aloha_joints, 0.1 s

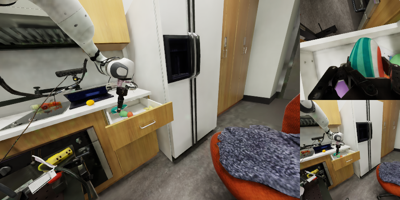R joints 6 29 15 -110 15 124 37, 496 264 111, -33 25 -91, 45 89 8, 65. Camera 252 -374 355, 62 72 -31, 71 -69 -16
[0.106, 0.509, 0.270, -1.926, 0.257, 2.172, 0.647, 0.75]

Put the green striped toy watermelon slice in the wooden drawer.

[0.123, 0.529, 0.252, -1.989, 0.199, 2.279, 0.629, 0.31]
